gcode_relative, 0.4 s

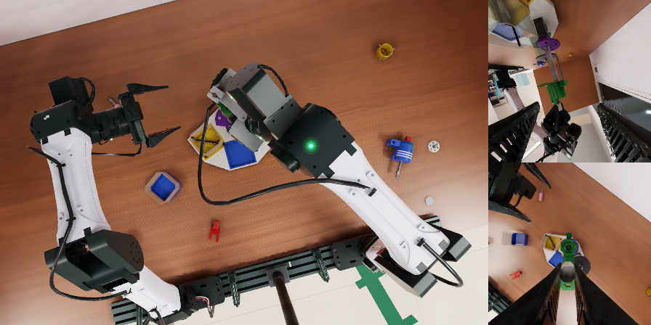R 384 -5 260, 39 30 -87, 62 -78 1, 18. L 441 135 203, 8 -96 -28, 96 -1 28, 84. Camera 263 22 888, 4 -1 -100, -26 -97 0

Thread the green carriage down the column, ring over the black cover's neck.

T1 G91 G1 X-0.7 Y-0.2 Z-0.8 A-0.1 B0.1 C0.0 S4.9
T2 G91 G1 X0.0 Y0.0 Z2.0 A0.1 B-0.7 C0.0 S84.0
